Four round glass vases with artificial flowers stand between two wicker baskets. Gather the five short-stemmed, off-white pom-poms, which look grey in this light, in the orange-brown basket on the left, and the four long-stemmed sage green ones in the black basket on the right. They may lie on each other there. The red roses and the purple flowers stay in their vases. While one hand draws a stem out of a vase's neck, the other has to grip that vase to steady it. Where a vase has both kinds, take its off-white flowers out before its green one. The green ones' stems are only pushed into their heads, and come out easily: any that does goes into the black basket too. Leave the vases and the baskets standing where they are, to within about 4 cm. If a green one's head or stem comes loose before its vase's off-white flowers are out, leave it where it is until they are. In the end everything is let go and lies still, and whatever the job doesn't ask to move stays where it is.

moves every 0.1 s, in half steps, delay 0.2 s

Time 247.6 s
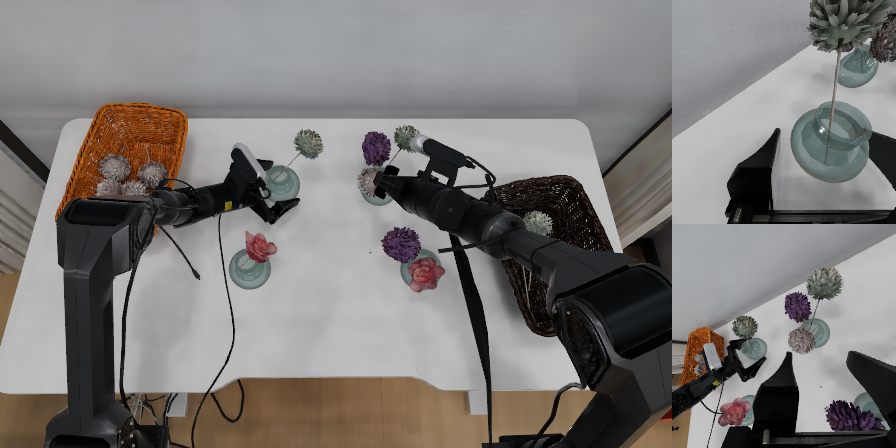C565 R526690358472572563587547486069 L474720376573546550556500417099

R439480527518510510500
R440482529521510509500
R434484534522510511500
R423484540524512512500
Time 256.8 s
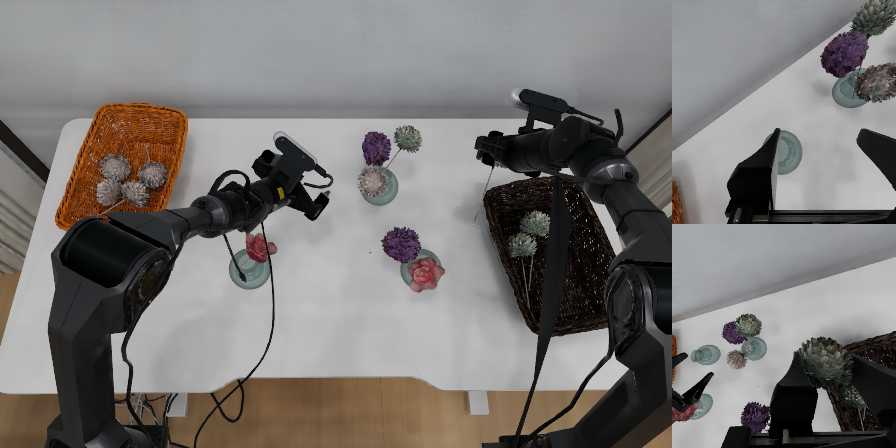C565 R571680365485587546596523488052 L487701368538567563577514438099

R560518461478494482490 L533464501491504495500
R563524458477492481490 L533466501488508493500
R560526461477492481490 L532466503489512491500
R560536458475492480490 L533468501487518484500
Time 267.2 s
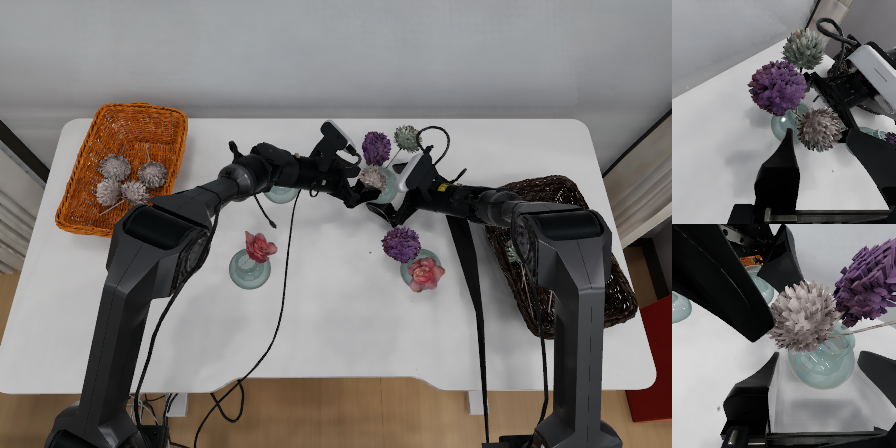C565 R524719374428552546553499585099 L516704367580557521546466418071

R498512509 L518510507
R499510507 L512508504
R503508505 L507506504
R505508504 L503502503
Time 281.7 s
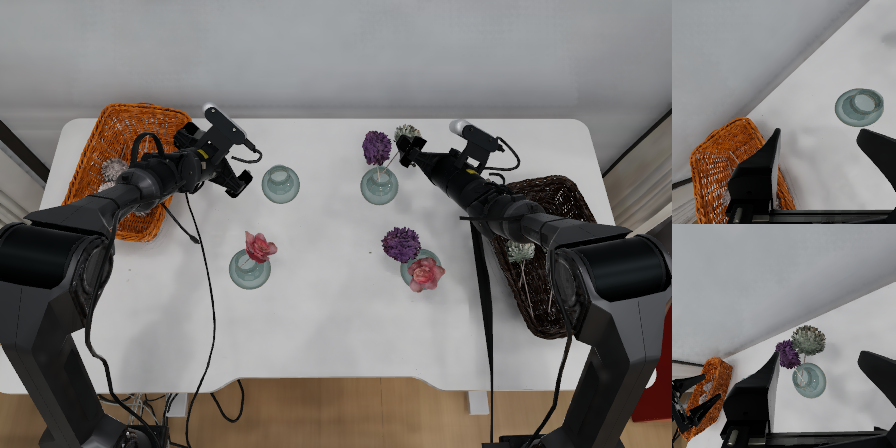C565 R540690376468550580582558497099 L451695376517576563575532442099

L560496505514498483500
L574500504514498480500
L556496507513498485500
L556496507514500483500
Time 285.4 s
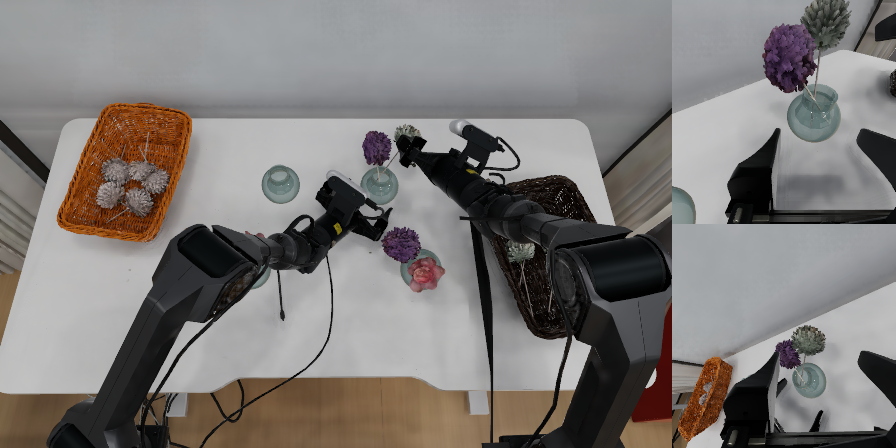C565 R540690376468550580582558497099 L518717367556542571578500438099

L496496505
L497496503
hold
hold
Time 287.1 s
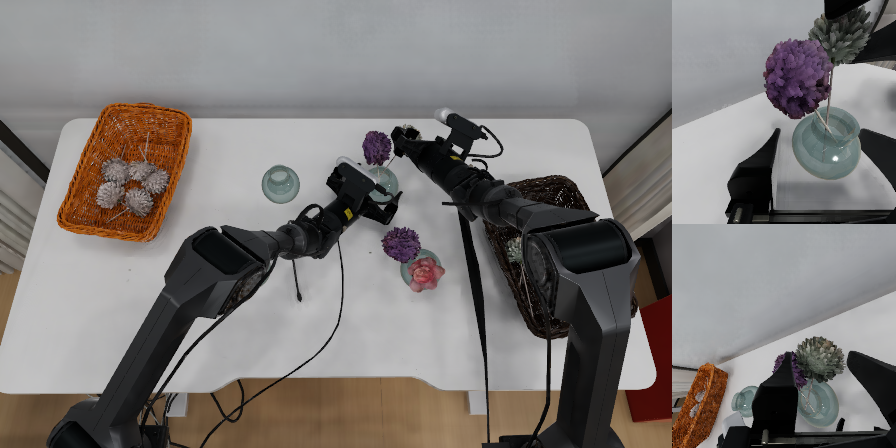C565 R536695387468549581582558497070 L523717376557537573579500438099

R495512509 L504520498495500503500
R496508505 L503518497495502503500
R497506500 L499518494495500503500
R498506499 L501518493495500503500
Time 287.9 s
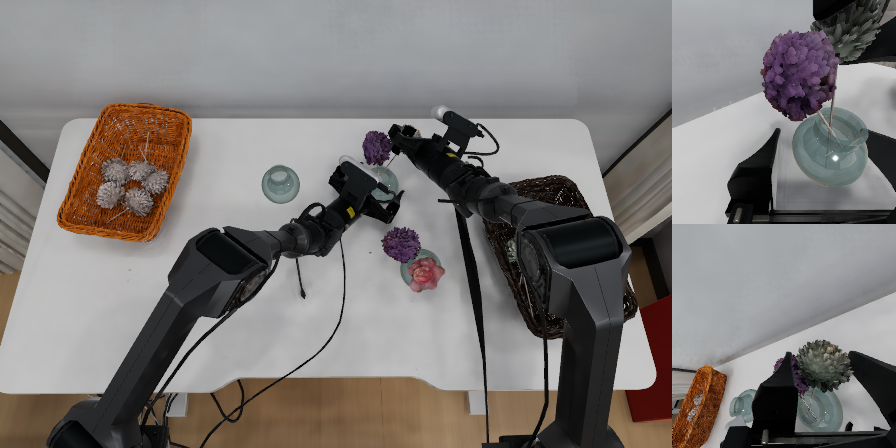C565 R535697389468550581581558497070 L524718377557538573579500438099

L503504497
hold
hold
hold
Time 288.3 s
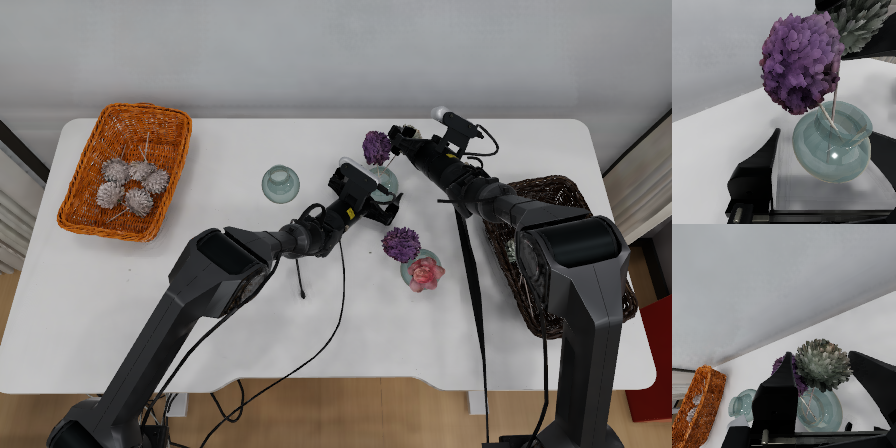C565 R535698389468550581581558497070 L524720377557540572579500438099

hold
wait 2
R500500500500500500460 L500498500500500500470
R500500500500500500460 L500500500500500500470
R500500500500500500473 L500500500500500500483
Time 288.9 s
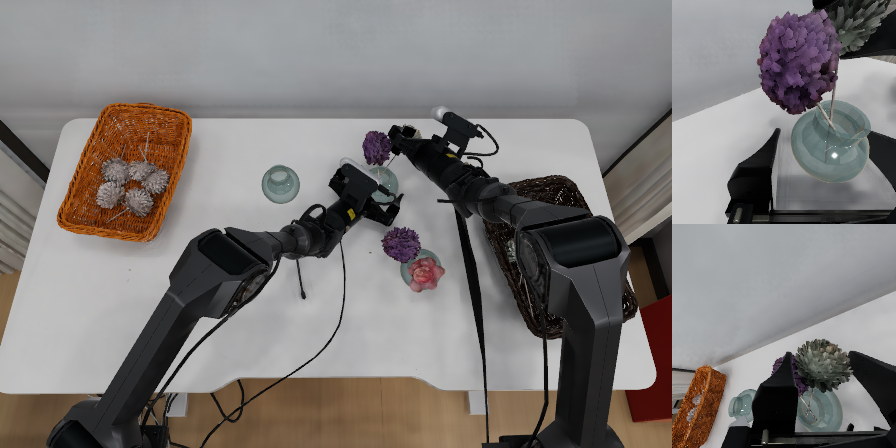C565 R535697389468550581581558497063 L524720376557540572579500438093

R500500500500500500475 L497500500500500500490
R500500500500500500475 L499500502500500500490
R500500500500500500475 L499500502500500500490
R512482510500502500490
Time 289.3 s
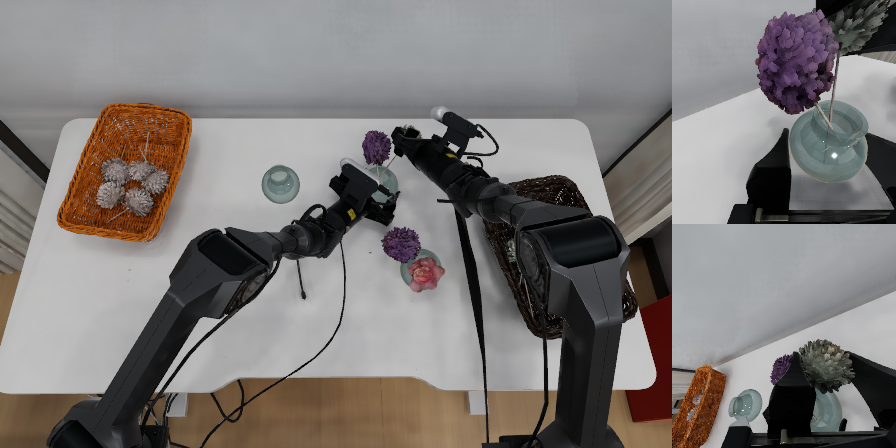C565 R535697389468550581581558497054 L525720376557540572579500438080

R524466522501504498490
R528452528503504500490
R533446529506506499490
R530446527506506499490
R522454521506504499490
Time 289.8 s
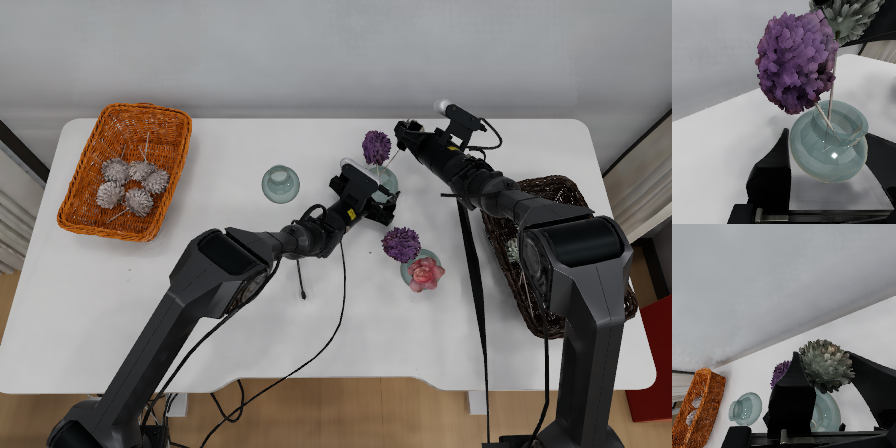C565 R537695392469550581582557496053 L525720376557540572579500438080

R519460515
R517464511
R517466511
R515466510504504501490
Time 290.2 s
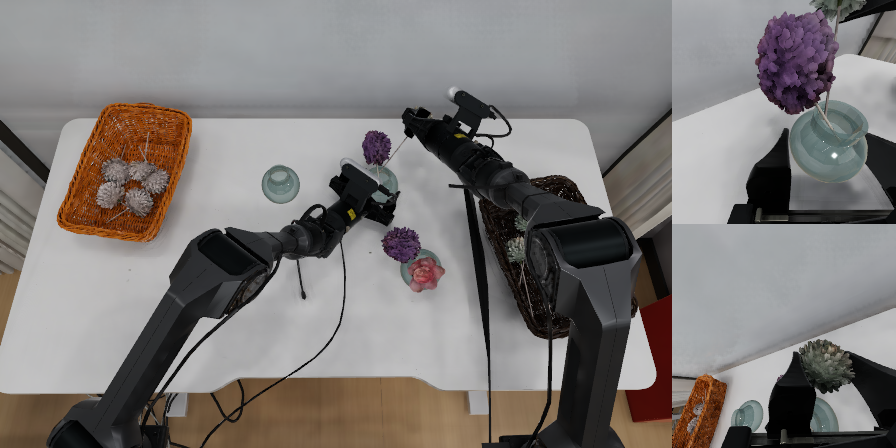C565 R540690395470549582582557495053 L525720376557540572579500438080

R514466511504504501490
R512466510504504501490
R512466510506504502490
R511472506
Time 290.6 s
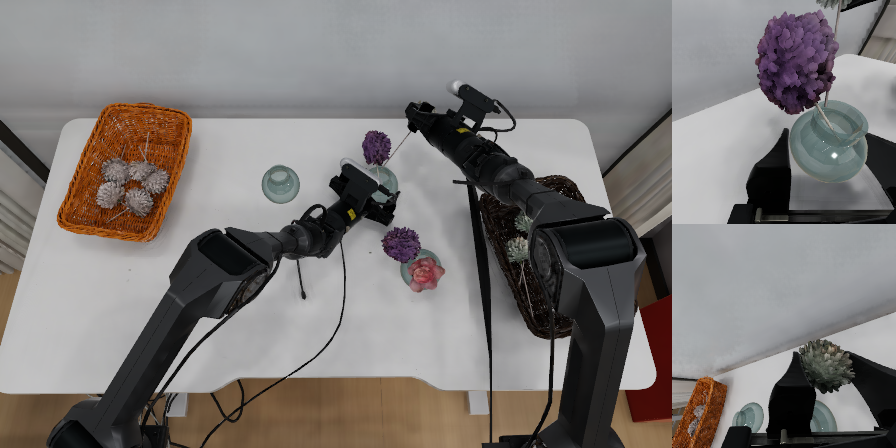C565 R541688396471549582582557495053 L525720376557540572579500438080

R509478505
R507480504
R507480504
R507480504
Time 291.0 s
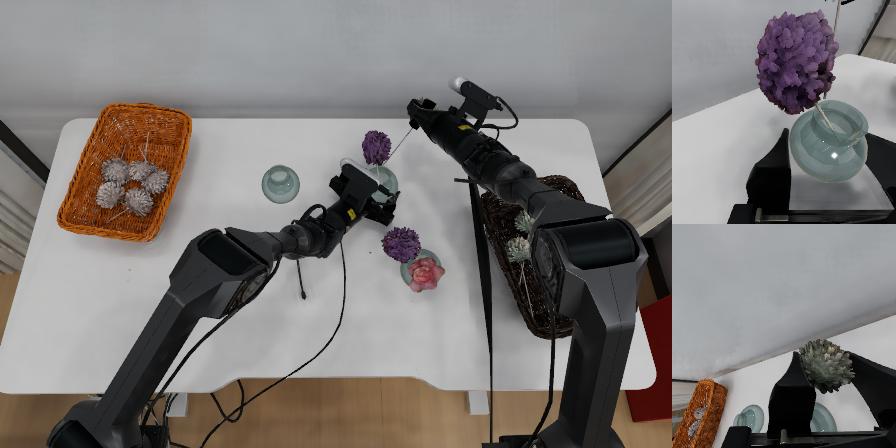C565 R542686397471549583582557495053 L525720376557540572579500438080

R506482502
R502488501
R500494500
hold
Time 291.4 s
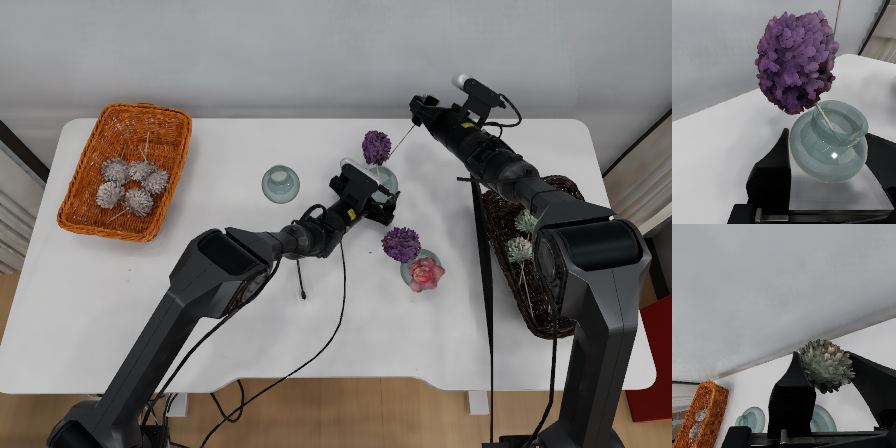C565 R543684397472547584582557495053 L525720376557540572579500438080

hold
hold
R515498481495504491490 L500500500500500500521
R530494463490508481490 L500500500500500500521
R547496443482512472490 L500500500500500500514
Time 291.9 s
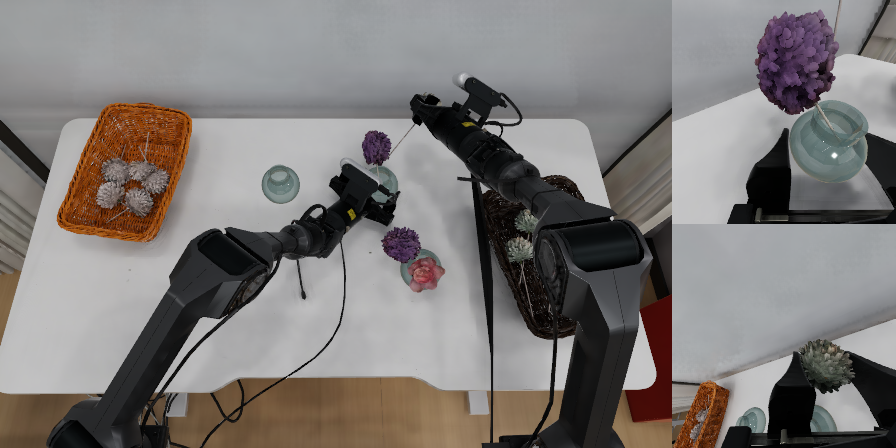C565 R543684397472547584582557495053 L525720376557540572579500438080

R554504431475512467490 L501500496
R544510440477510474490 L504500495
R547514440475506474490 L504500495
R547514440472504474490 L503500497
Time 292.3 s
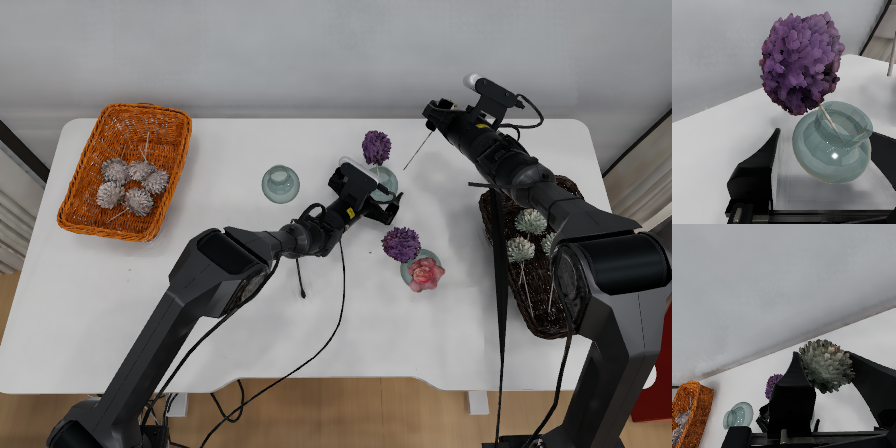C565 R551680389484556582588545487053 L524720377556540572579500439099

R535516448474502481490 L503500497
R524514458477500487490 L503500497
R536516449473498486490 L495496488
R553514438467496483490 L486492476
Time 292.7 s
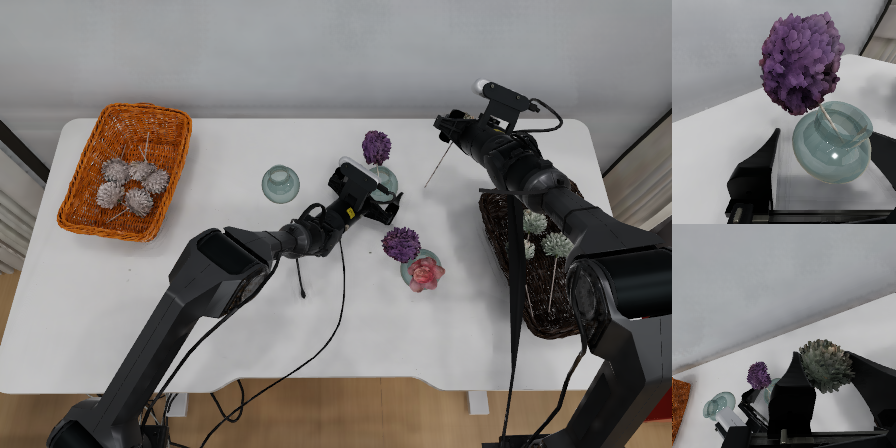C565 R557679382493565575593532481053 L524720377556540572579500439099

R554514441467494483490 L485486477
R555516439465492487490 L481472476
R558516436463490488490 L477462474505500497500
R552514442466490491490 L479462475505500497500
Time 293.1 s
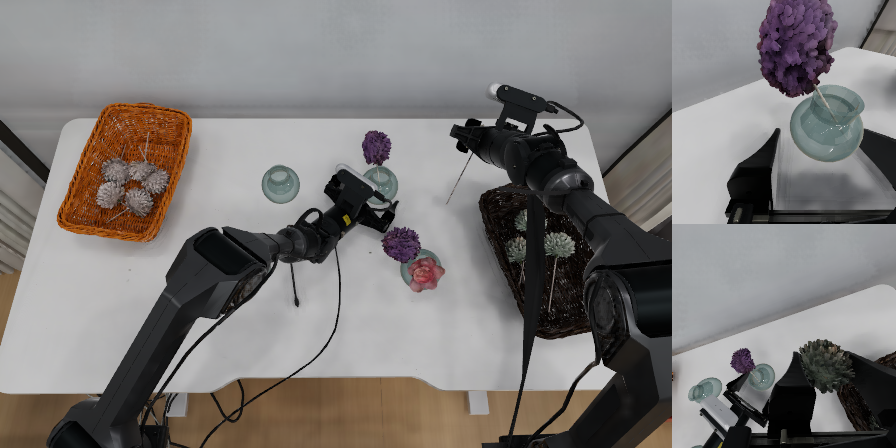C565 R564679374497576565595522479053 L521721373556543571579500438099

R556512445467488493490 L476460478
R558514444468486495490 L473456483
R556516445468486495490 L472456487503498497500
R554524443470484496490 L466450498501496496500
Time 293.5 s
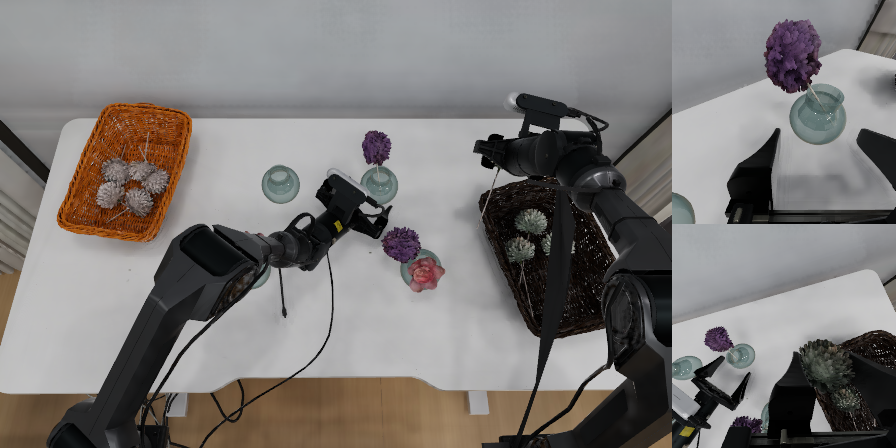C565 R574680365498586550597513481053 L517718368556543571579501438099

R554532443468484497490 L459446506500494497500
R555538442468482497490 L456444510498492499500
R550554442470484499490 L456446513497492500500
R541570446472486500490 L456448513496492502500
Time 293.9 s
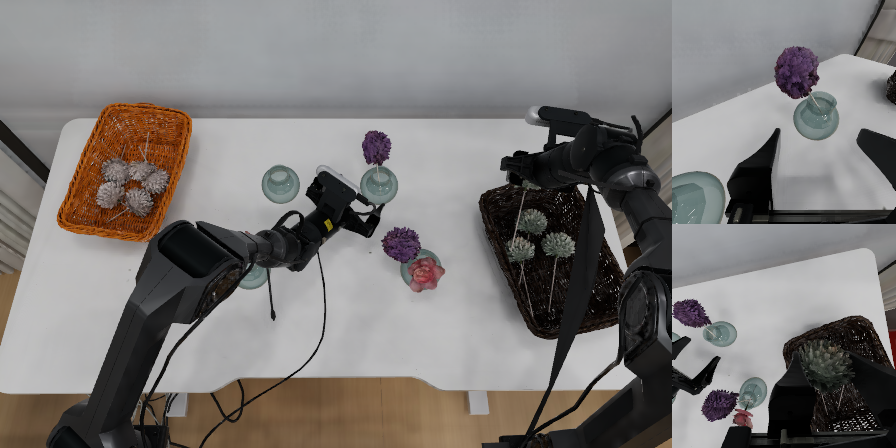C565 R584683356497593537599508488053 L513711367555543572579500439099

R536582444472486503490 L456452513494492501500
R521570452476490504490 L467466509494494501500
R510574462481494505490 L468468510496494502500
R503574471485496503490 L470468509496494502500
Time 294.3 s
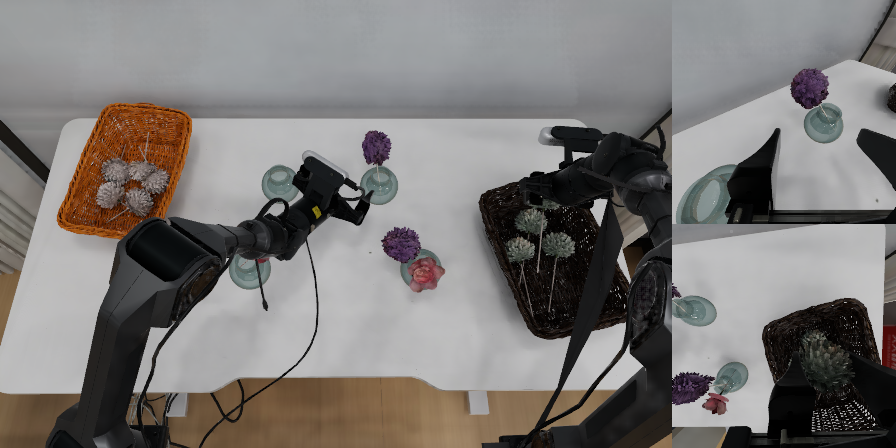C565 R592690349495597526600506495053 L507702369552544573582500442099

R502576476487496503490 L468468510496494502500
R502570481489498501490 L470470512497494500500
R504556485492500501490 L475476508
R502548488493500502490 L479480506
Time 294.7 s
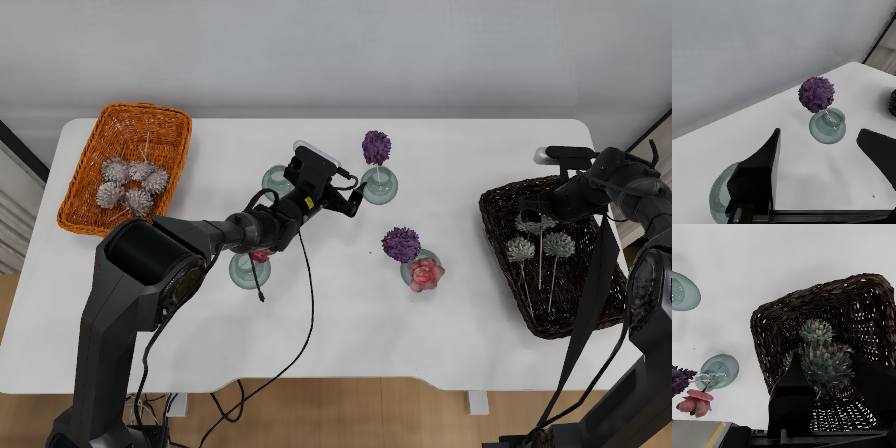C565 R594699346494598520600507498053 L503698370549546573583499444099

R500544490 L482482506497496500500
R498540490 L483484505
R498538490 L483484505
R498536490 L485484506
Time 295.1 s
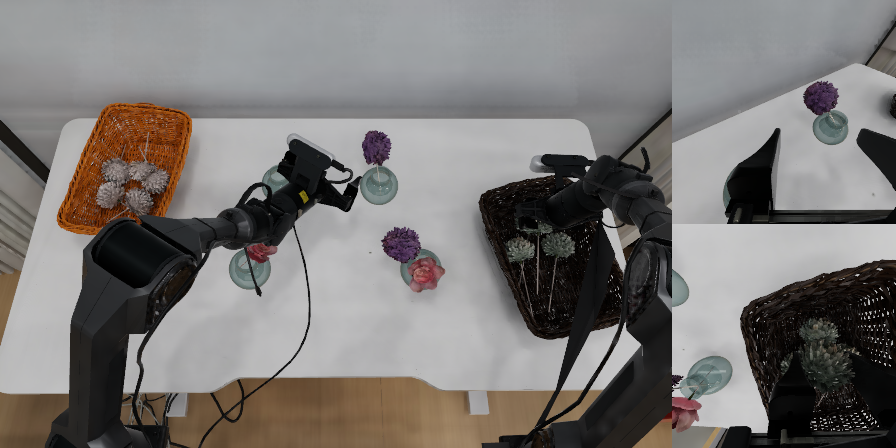C565 R594704346493598519600507499053 L501695371548547574584499446099

R496536489 L485484506
R496536489494502501490 L485486506500496500500
R496532489494502501490 L486490504
R496526489494502501490 L490492502
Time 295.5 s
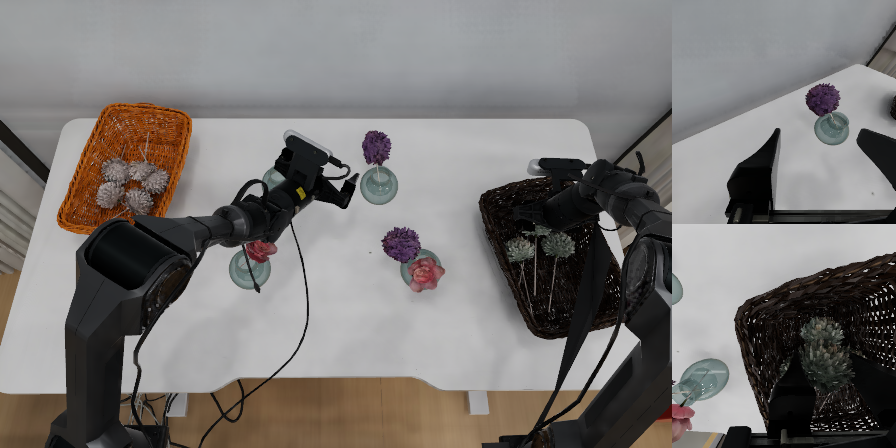C565 R594707346493598519600507499053 L499694371548548574584499446099

R493520489493500502490 L490494502
R493520486493500502490 L490494502
R495520488493500502490 L492494504
R495518488493500502490 L492494504
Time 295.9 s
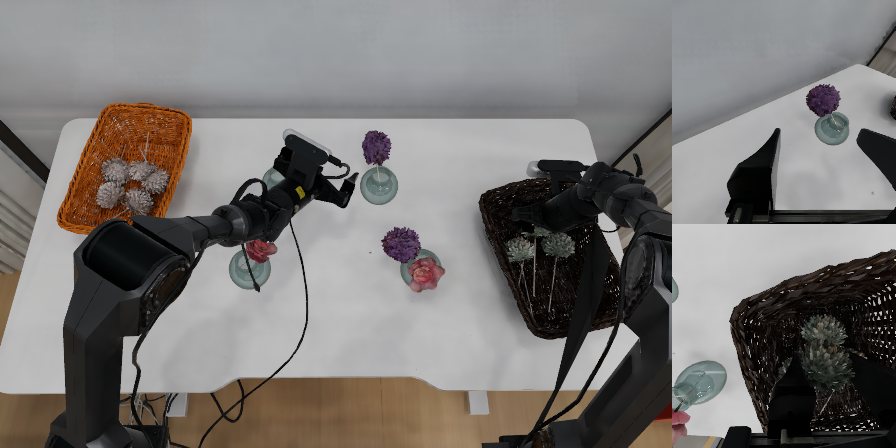C565 R595709346494598519600507499053 L499693371547548574584499446099

R493516489 L492494504
R494510492 L496496502
R497506495
R498502496
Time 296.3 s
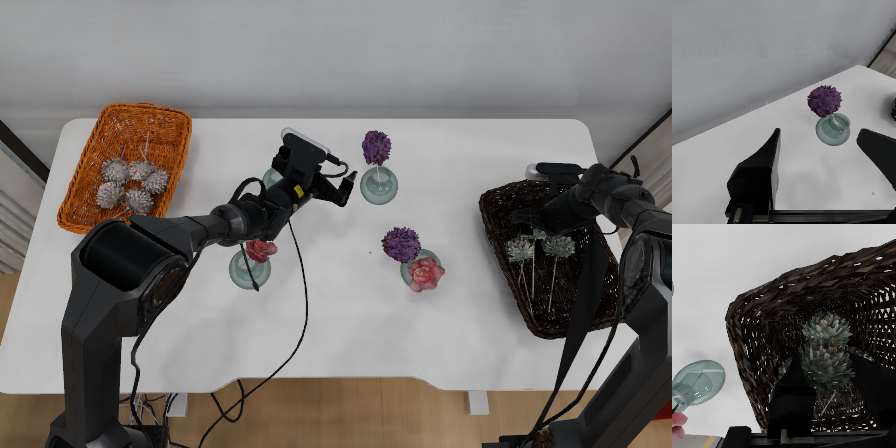C565 R594710345493598517600507498053 L498692372547548574585499447099

hold
hold
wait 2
R500500500500500500517
R500500500500500500517
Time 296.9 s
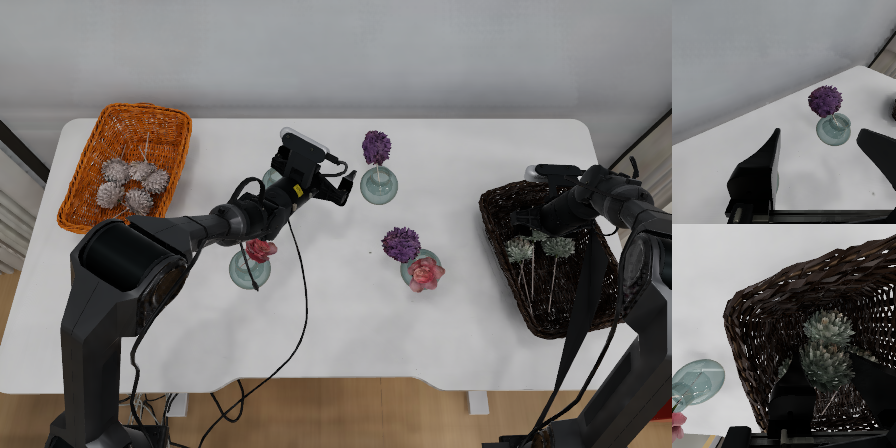C565 R594711345493598516600507498053 L498692372547548574585499447099

R500498500500500500512
hold
hold
hold
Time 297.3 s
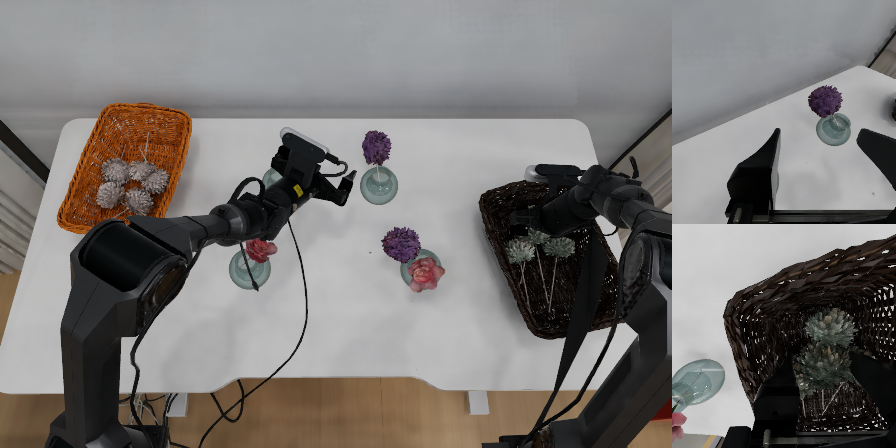C565 R594711345493598516600507498069 L498692372547548574585499447099

R501480498
R501460496
R498428490504500498500
R495404488508500496500
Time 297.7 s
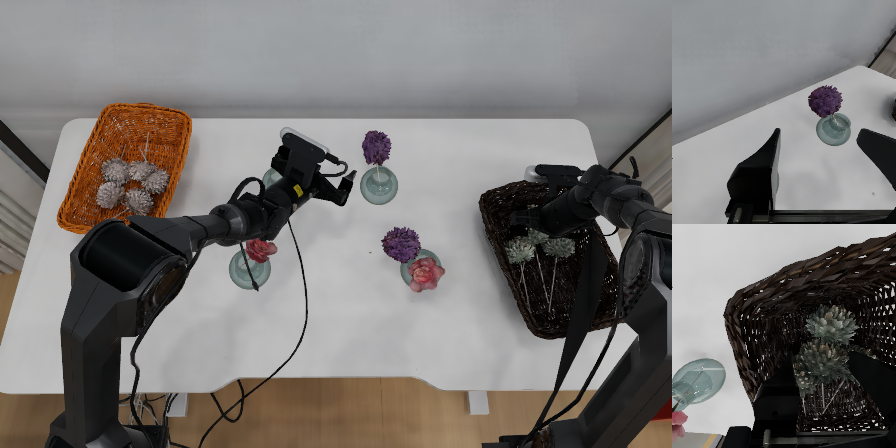C565 R594710344493599516600508498069 L498692372547548574585499447099

R483396476515500494500
R475400461518498494500
R472420459518498494500
R477434465518498494500
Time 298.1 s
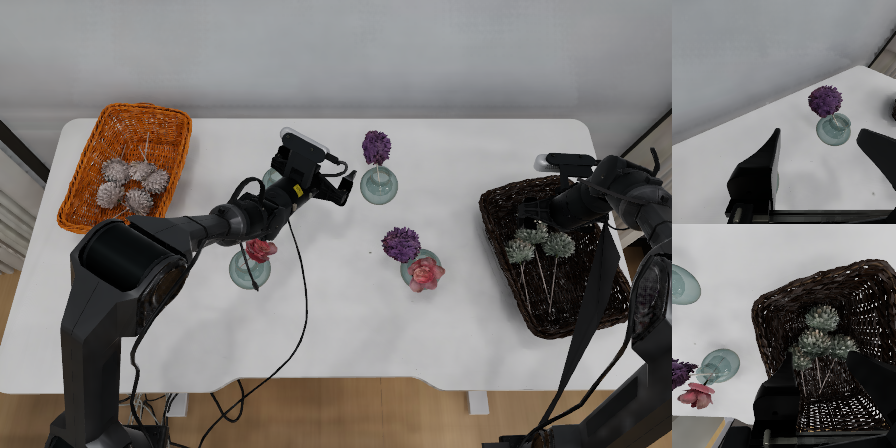C565 R593698342494598519600507497069 L498692372547548574585499447099

R487460481512500495500
R498478496508500496500
R505488507507500495500
R506490508505500497500
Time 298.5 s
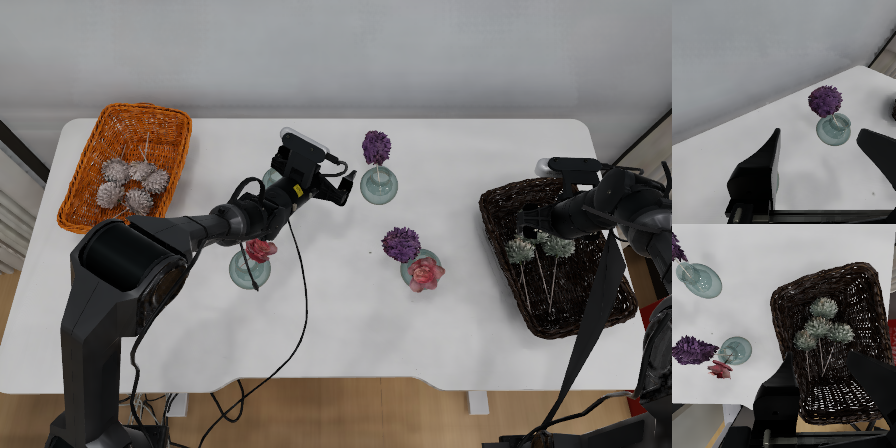C565 R588687335495596526600506499069 L498692372547548574585499447099

R506490508505500497500
R505490509505500497500
R504492508505500497500
R503494505
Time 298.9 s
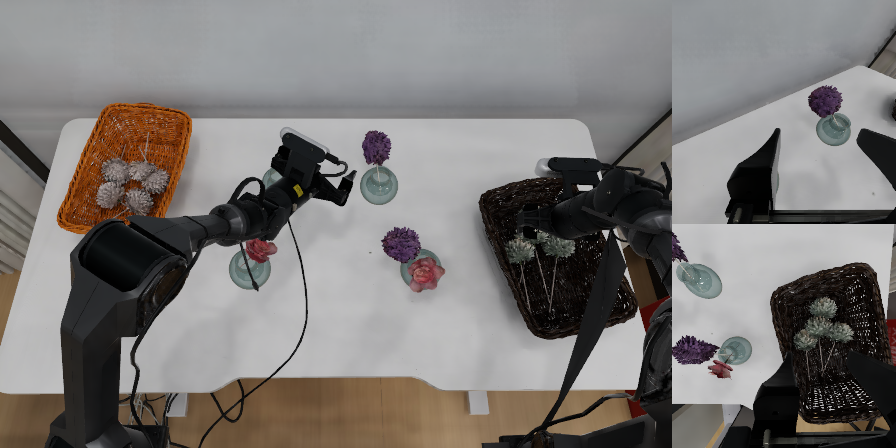C565 R588687335495596526600505499069 L498692372547548574585499447099

R502496504
hold
hold
hold
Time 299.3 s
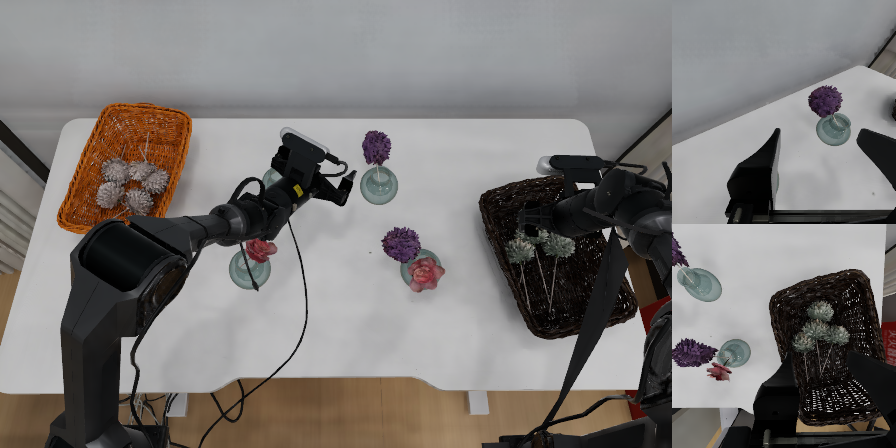C565 R588686336497596529600504499069 L498692372547548574585499447099

hold
hold
hold
hold
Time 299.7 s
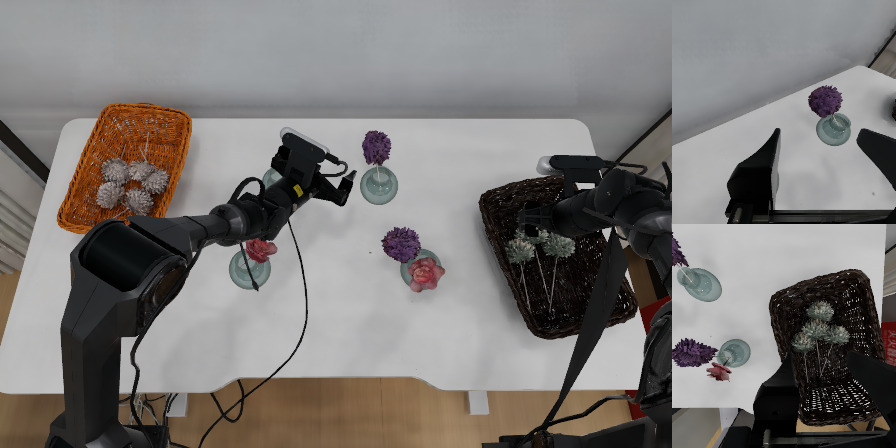C565 R588686336497596529600504499069 L498692372547548574585499447099

hold
hold
hold
hold
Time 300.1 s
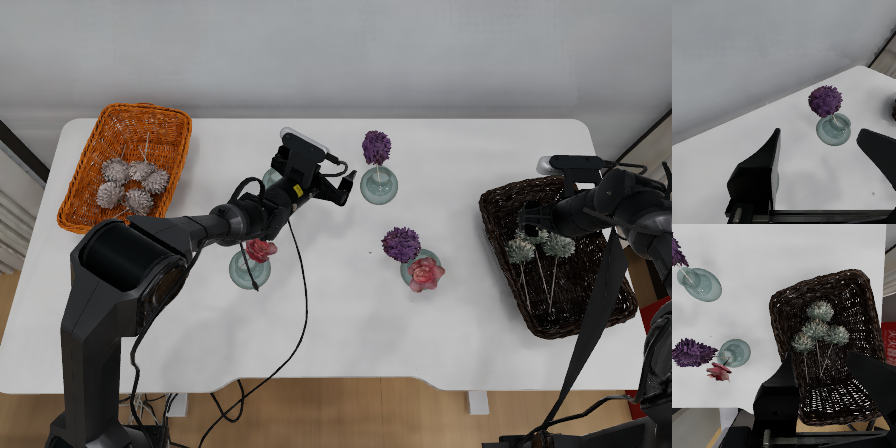C565 R588686336497596529600504499069 L498692372547548574585499447099

hold
hold
hold
hold
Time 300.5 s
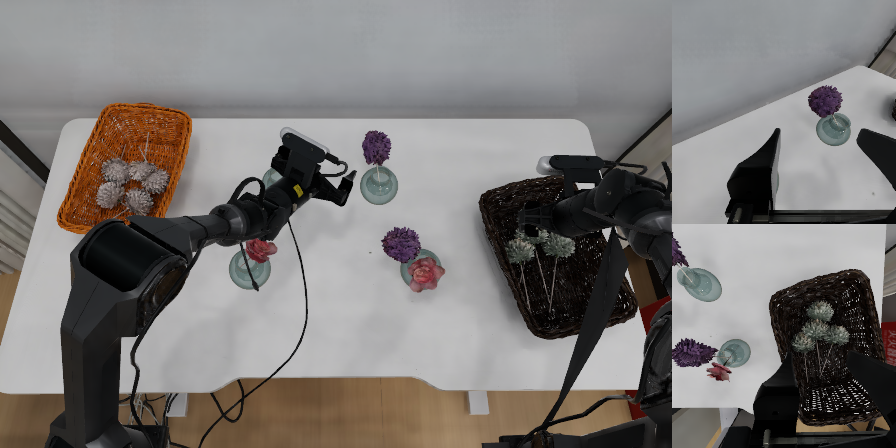C565 R588686336497596529600504499069 L498692372547548574585499447099

done
